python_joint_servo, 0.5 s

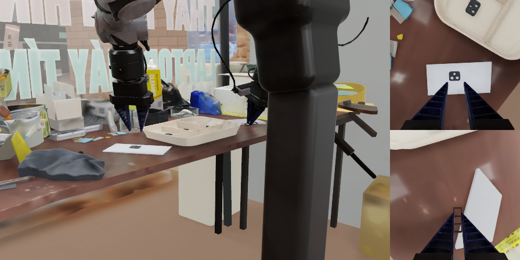R joints -35 -75 74 -133 -23 60 -73, 251 -238 15, 32 12 -94, 89 -37 25, 15. L joints -25 75 -38 -116 70 61 109, 313 262 62, 14 -26 -96, -88 -47 0, 33. Camera -508 952 285, 64 -74 -21, -76 -65 0
right.servo_j([-0.608, -1.304, 1.295, -2.323, -0.395, 1.041, -1.271])
right.gripper.move(0.015)
left.servo_j([-0.433, 1.308, -0.667, -2.020, 1.223, 1.062, 1.910])
left.gripper.move(0.033)

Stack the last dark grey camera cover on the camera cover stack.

right.servo_j([-0.651, -1.369, 1.280, -2.372, -0.503, 1.025, -1.322])
right.gripper.move(0.009)
left.servo_j([-0.386, 1.306, -0.628, -2.005, 1.224, 1.055, 1.934])
left.gripper.move(0.034)
